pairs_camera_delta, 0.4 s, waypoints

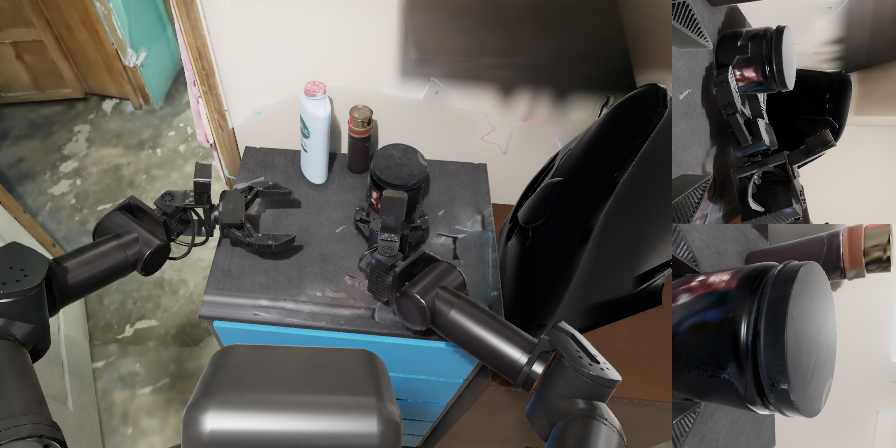R 127 -45 1066, 16 -53 84, 99 13 -10, 103. L -69 -16 955, 99 2 16, 8 82 -57, 103. Camera 867, 0 -57 -82

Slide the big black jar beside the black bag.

R: position x=+41 y=-49 z=+32 rotation rx=-0.3 ry=+2.1 rz=+5.5 | L: position x=+0 y=+0 z=+0 rotation rx=+0.0 ry=+0.1 rz=+0.0 grip=+1
